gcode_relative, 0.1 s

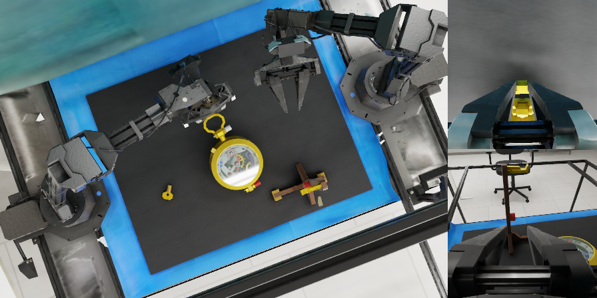R 14 -171 274, -97 16 -18, 17 99 0, 21. L 96 18 113, -7 0 -100, 17 -99 -2, 13. Camera -108 43 1361, 7 -2 -100, -35 -94 0

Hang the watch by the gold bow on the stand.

T1 G91 G1 X0.0 Y0.0 Z0.0 A0.0 B0.0 C0.0 S20.3
T2 G91 G1 X-4.0 Y-0.8 Z10.5 A0.8 B-4.0 C-0.2 S0.0
